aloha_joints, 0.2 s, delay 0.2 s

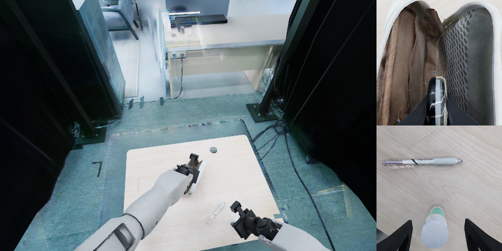R joints 0 -44 54 90 -33 -28 -3, 351 -171 86, 35 31 -89, 66 -75 0, 57. L joints 22 13 -50 -52 39 32 -7, 588 36 71, 41 -23 -89, -39 -92 5, 16. Torso joints -124. Base. Camera 159 61 1036, 62 0 -78, 0 -100 1
[0.387, 0.230, -0.880, -0.914, 0.689, 0.567, -0.119, 0.18, -0.003, -0.768, 0.944, 1.563, -0.571, -0.486, -0.051, 0.63, -0.124, 0.000, 0.000, 0.000]

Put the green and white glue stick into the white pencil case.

[0.387, 0.230, -0.880, -0.914, 0.689, 0.567, -0.119, 0.28, -0.003, -0.768, 0.944, 1.563, -0.571, -0.486, -0.051, 0.50, -0.124, 0.000, 0.000, 0.000]
